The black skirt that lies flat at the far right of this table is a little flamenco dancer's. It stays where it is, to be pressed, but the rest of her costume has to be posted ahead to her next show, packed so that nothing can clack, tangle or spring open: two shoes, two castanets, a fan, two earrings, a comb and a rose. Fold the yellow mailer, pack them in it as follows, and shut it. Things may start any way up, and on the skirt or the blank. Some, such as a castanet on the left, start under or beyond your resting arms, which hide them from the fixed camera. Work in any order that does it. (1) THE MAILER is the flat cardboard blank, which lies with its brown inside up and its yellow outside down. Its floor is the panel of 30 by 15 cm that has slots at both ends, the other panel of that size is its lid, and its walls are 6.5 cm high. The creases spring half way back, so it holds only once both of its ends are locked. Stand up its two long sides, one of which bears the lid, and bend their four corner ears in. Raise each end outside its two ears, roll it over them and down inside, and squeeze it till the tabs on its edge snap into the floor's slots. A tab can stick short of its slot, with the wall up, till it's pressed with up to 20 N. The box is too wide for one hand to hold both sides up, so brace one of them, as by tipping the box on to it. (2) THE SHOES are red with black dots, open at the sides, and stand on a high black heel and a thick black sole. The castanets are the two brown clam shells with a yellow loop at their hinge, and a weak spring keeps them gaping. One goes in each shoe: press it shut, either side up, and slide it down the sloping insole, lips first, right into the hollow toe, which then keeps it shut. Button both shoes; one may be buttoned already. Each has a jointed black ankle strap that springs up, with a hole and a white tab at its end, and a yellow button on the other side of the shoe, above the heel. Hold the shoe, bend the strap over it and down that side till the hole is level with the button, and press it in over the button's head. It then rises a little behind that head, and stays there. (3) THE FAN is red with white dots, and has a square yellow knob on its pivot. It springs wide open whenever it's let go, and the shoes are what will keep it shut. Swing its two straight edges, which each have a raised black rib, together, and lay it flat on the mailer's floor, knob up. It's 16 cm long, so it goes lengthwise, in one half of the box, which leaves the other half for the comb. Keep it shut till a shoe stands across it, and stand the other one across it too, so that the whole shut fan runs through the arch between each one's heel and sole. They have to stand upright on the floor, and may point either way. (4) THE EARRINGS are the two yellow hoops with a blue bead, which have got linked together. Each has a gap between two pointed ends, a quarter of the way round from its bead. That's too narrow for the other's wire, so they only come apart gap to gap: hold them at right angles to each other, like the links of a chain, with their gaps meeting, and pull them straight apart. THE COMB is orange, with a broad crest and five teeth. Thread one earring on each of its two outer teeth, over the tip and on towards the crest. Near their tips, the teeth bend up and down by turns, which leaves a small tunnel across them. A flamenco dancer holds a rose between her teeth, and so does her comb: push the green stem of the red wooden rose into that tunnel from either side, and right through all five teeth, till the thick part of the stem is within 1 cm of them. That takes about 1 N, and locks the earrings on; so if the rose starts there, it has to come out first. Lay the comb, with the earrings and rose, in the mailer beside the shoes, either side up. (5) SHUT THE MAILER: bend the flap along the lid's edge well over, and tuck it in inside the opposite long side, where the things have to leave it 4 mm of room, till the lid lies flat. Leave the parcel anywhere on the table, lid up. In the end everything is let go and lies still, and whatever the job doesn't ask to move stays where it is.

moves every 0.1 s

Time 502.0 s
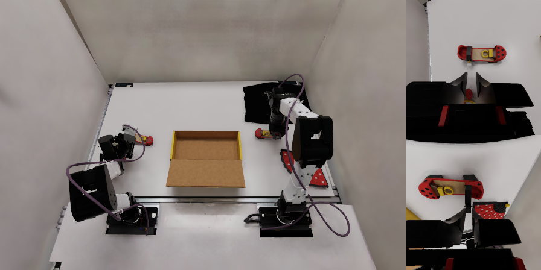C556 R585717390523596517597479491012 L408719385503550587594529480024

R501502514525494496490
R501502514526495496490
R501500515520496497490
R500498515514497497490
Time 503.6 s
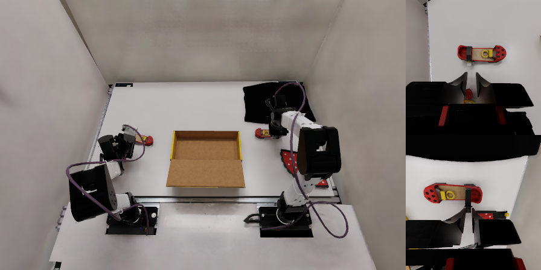C556 R586718393524587542597477491012 L408719385503550587594529480024

hold
hold
hold
hold
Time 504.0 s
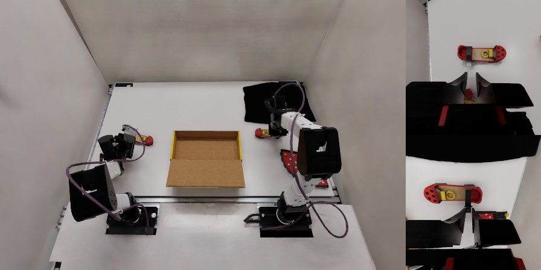C556 R586718394525587544597477491012 L408719385503550587594529480024

hold
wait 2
R501504499504500499490
R501507499507500499490
R501508500509500498490
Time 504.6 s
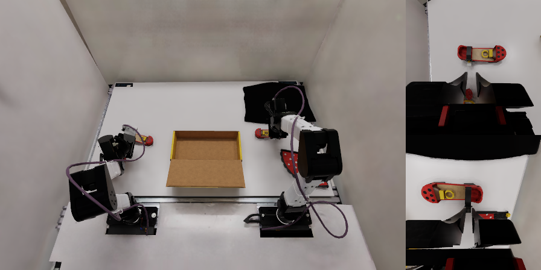C556 R586720392525585546597476491012 L408719385503550587594529480024

R501505505513499498490
R501502509516497498490
R501502508518496498490
R501501510519495498490
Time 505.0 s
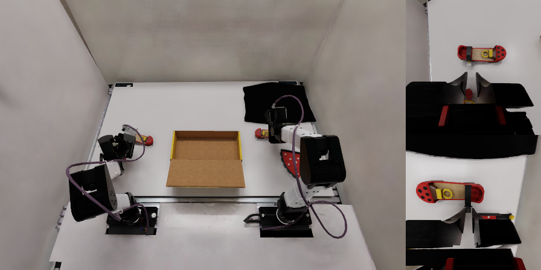C556 R587723390526579556596476489012 L408719385503550587594529480024

R500498512515496499490
R500495514511497499490
R500493514507498499490
R499496510504498500490
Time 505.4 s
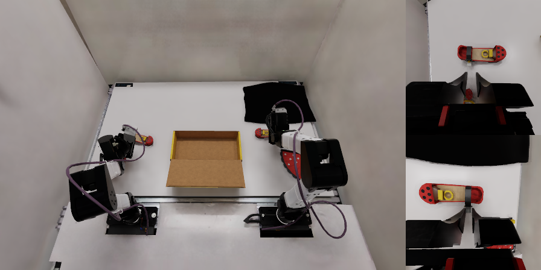C556 R587723392525573564596476489012 L408719385503550587594529480024

R500498505
R500499504
R500499504
R500499504
R499499504
R499499504
R499499504
R499499504
R499499504
R499499504
R500500504
R500502504504501500490
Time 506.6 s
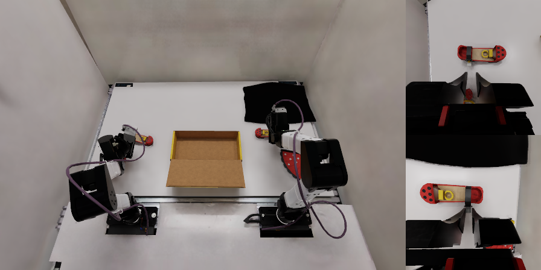C556 R587723393525572565596476489012 L408719385503550587594529480024

R501505503506502500490
R501506503509501499490
R501506504511501499490
R501502507514499499490
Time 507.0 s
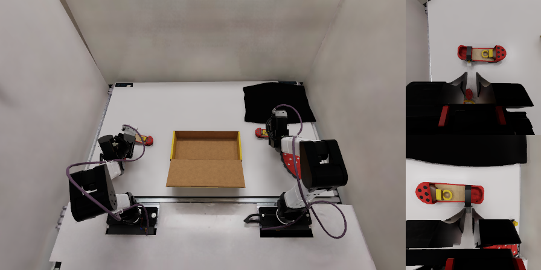C556 R587725392526568568596476487012 L408719385503550587594529480024

R500498509516498498490
R500496510518497498490
R500495511518496498490
R499495511514497498490
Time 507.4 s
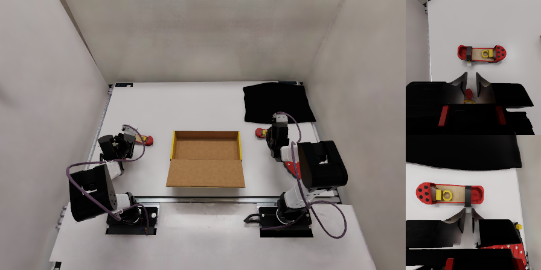C556 R588726392526556579596477485012 L408719385503550587594529480024

R499495511509497499490
R499495511506498499490
R499496509504499500490
R498497507503499500490
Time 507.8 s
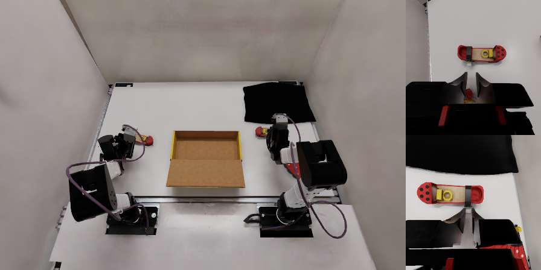C556 R588725394525552582596476485012 L408719385503550587594529480024

R499499505
R499500505
R499500505
R498500505
R499500505
R499500505
R499500505
R498500505
R498500505
R499500505
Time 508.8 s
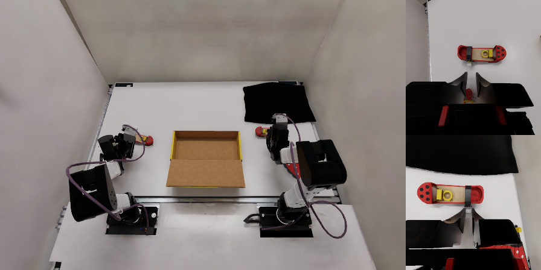C556 R588725394525552582596476485012 L408719385503550587594529480024

R499499505
R499499504
R499499506
R499498508
R499498509
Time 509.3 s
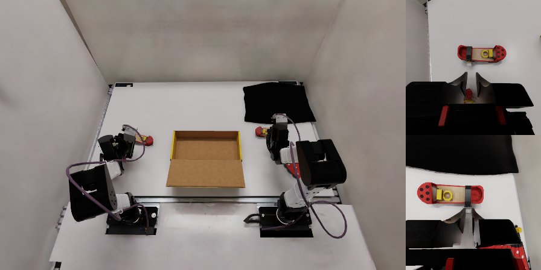C556 R588726394525552582596476486012 L408719385503550587594529480024

R499497511
R499495512
R499495512
R499495511
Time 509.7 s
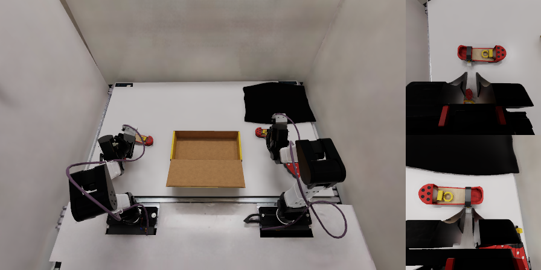C556 R588726395525552582596476486012 L408719385503550587594529480024

R499495509
R499495509
R499496509
R499496509
R499496509
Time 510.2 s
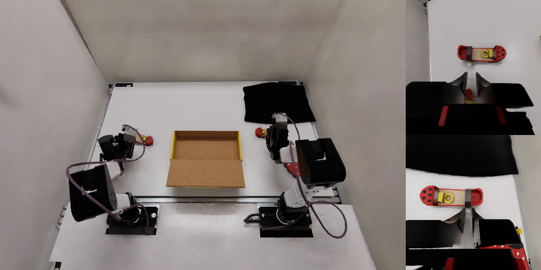C556 R588725395525551582596476485012 L408719385503550587594529480024

R499497507
R499498507
R499498507
R499498507
R499498507
R499498507
R499498506
R499498504
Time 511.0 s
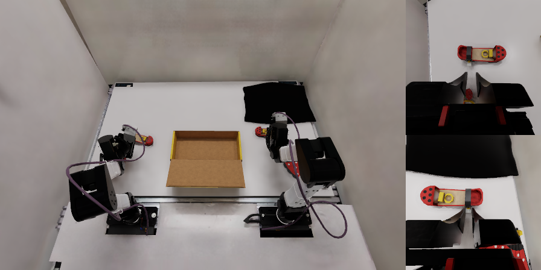C556 R588725396525551582596476485012 L408719385503550587594529480024

R499499502
hold
hold
R499499502
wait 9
R500499500
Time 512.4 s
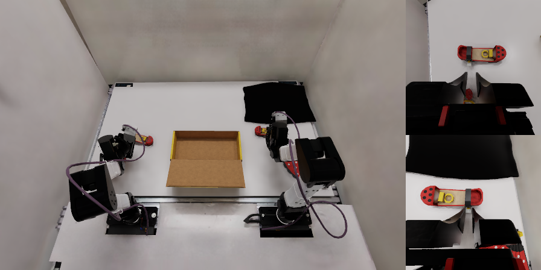C556 R587725397525551583596476486012 L408719385503550587594529480024

R500496500501500500490
R499496500
R500496500
R500496500
R500496500
R500496500
R500496500
R501496500
R500496500
R500496500
R500496500
R501496500
R501496500
R500496500
R500496500
R500496500
R500496500502500500514
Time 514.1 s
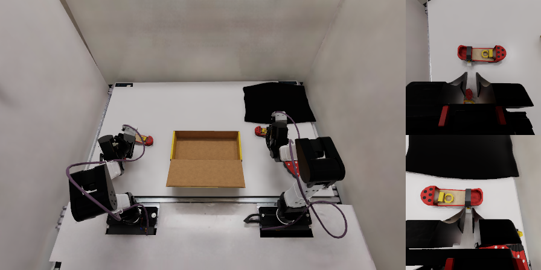C556 R587725397525551583596476486012 L408719385503550587594529480024

R500496500502500500512
R500496500502500500511
R500496500
R500496500
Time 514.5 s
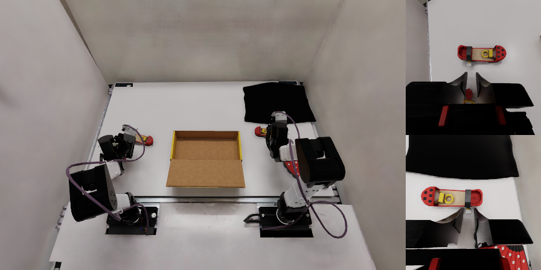C556 R587725397524551583596476486024 L408719385503550587594529480024

R501497500
R501497500
R501498499
R500499498
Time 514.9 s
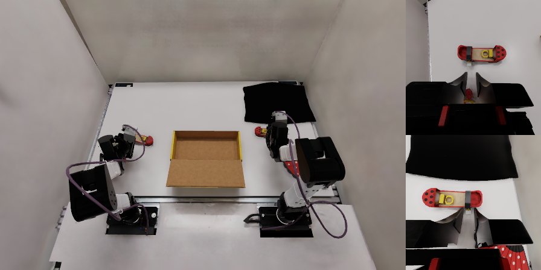C556 R587724398524550583596477486024 L408719385503550587594529480024

R500499498
R500499498
R500499498
R500499498
R500499498
R500500498
R501501497
R501502497
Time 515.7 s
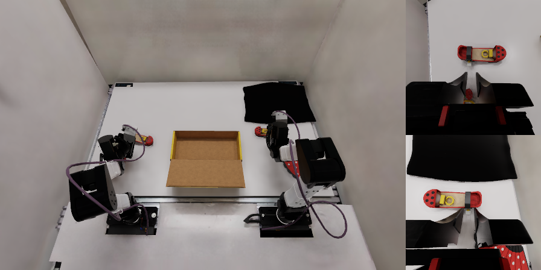C556 R587723398524549584596477486024 L408719385503550587594529480024

R501503497
R500503497
R500503497
R500503497
R498497488501499500500 L500494491504499502500
R495491479503498500500 L500488481508498503500
R495474476509498501500 L500471480515498506500
R495460481515498501500 L499456485521498508500
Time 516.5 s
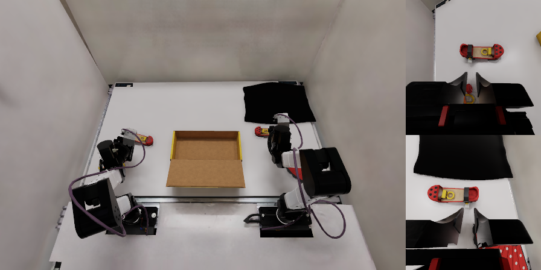C556 R587718393523543587596478485024 L408713381500541591593534485024

R497467486509496498500 L503451493522500508500
R499482487501494494500 L507456493520502507500
R499500489491491488500 L515472493512507505508
R500514488483489484500 L524484493506511504508
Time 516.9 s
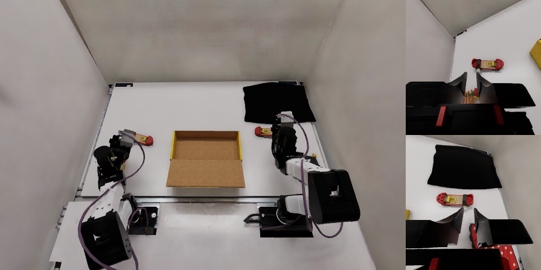C556 R587707391521533592596474487024 L409697379499518598589545493028

R501517489479488482500 L533497493499517504514
R501513491479487482500 L541506492495520504509
R501508493479486482500 L543509492493522503514
R501508492479485482500 L544507492492523503509
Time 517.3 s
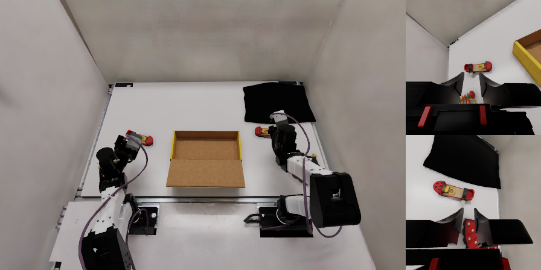C556 R586708389516545588591458504024 L420696377516518597585548477044

R502511490478485482500 L544504492492523503514
R503514488477484483500 L544498493492524503508
R504514487477484484500 L544495493491524503513
R504513487476484485500 L543495492490524502508
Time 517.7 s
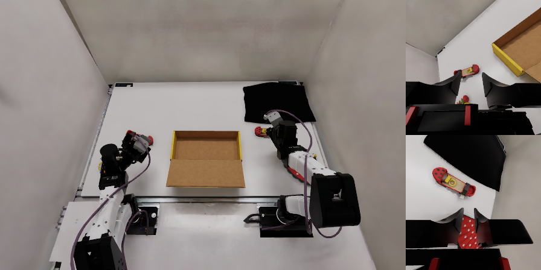C556 R587709388512557582581447525024 L432695376536524590576548456059

R503513487476483485500 L543497492488525502514
R503515487475483486500 L543501490486525501509
R503518485474482487500 L544501490485526501514
R504519483473482488500 L544500488485526500509
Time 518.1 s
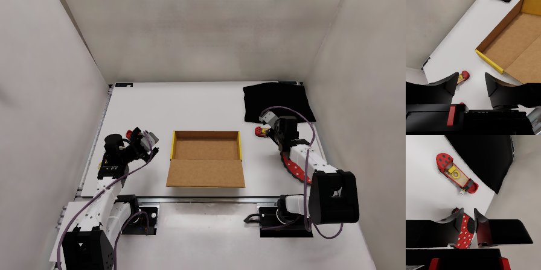C556 R588709386509568572568443546024 L444694375555535576563542435075

R504518483473482489500 L544498488485526500514
R503517483473481490500 L544498487484526499508
R502517482473481491500 L528495495491517501506
R502517481473481492500 L512494502499508502500
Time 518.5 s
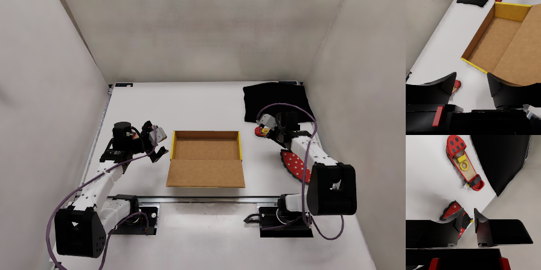C556 R590710385506580559553447566024 L454693374569544558548532418085

R503516480472481494500 L502494502502502502500
R503516480472481495500 L501494501502501502500
R503515479472480497500 L501494501
R501516478472480498500 L501494501
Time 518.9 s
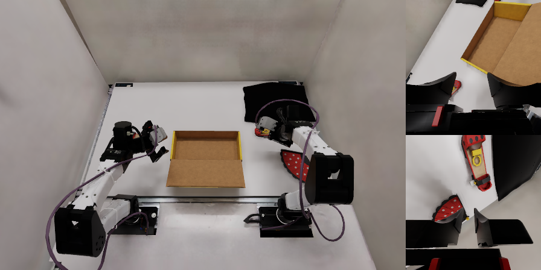C556 R591711384503589546539457581024 L454693375569544558547533418086

R501516478471480500500 L500494501
R500516479471481501500 L500494501
R502518482476486501500 L501494501
R502519483481492501500 L501494501
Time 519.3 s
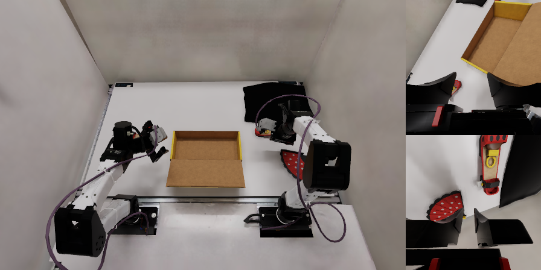C556 R593713383499596527523474594024 L454693375569544558547533418086

R502519484485496500500 L501494501
R502517487488498500500 L501494501
R503515490490499499500 L501494501
R504514492491500499500 L501494501
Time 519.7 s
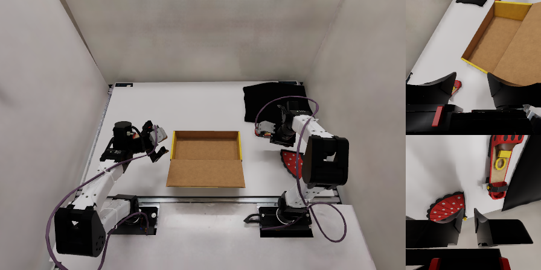C556 R593716382498598522520479596024 L454693375569544558547533418086

R505514494491501498500 L501494501
R504512494492501499500 L501494501
R504509495493501499500 L501495501
R503506494494501499500 L501498500
